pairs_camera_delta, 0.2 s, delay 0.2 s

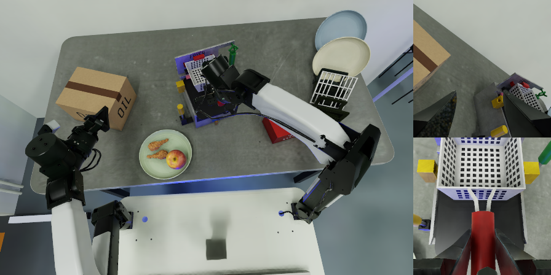R 31 -147 705, -18 -20 96, 94 -32 11, 22. L -298 -68 620, 17 -78 60, 72 -32 -62, 46. Camera 801, -2 -38 -92

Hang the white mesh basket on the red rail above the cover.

R: position x=-1 y=+5 z=+13 rotation rx=+0.8 ry=-0.5 rz=+0.2 grip=-22 | L: position x=+0 y=+0 z=-1 rotation rx=+0.1 ry=-0.2 rz=+0.0 grip=+1
